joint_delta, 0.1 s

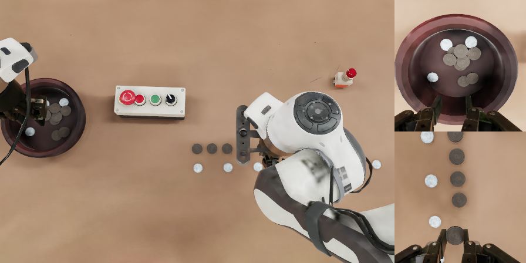R joints 23 6 7 -147 2 153 -61, 384 -295 64, 0 2 -100, 100 1 0, 28. L joints -14 13 -16 -126 -6 127 -28, 430 260 119, -22 -6 -97, 6 -100 4, 38. Camera 267 -113 892, 18 -2 -98, 2 -100 2

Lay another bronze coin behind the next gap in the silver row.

R506538496521466512517472 L487534507534539485479501
